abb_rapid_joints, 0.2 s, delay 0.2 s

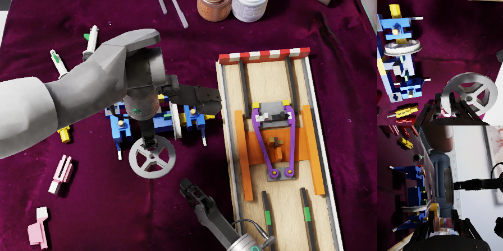R joints 57 47 -123 -127 -14 49 -42, 309 27 182, 73 67 -14, 18 1 98, 28. L joints -118 18 132 -88 -76 53 -47, 402 103 188, -12 -2 -99, -97 -23 12, 14. Camera 126 13 1113, 32 2 -95, 6 -100 0
T_ROB_R: MoveAbsJ [56.6,46.6,-123.0,-126.6,-13.8,48.8,-41.5], vmax, fine, tool0;
T_ROB_R: g_MoveTo 28.2;
T_ROB_L: MoveAbsJ [-118.3,17.9,132.5,-88.2,-75.7,53.2,-47.1], vmax, fine, tool0;
T_ROB_L: g_MoveTo 13.7;

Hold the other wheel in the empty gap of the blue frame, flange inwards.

T_ROB_R: MoveAbsJ [56.6,44.9,-122.6,-126.8,-15.9,51.3,-40.5], vmax, fine, tool0;
T_ROB_R: g_MoveTo 27.7;
T_ROB_L: g_MoveTo 0.0;
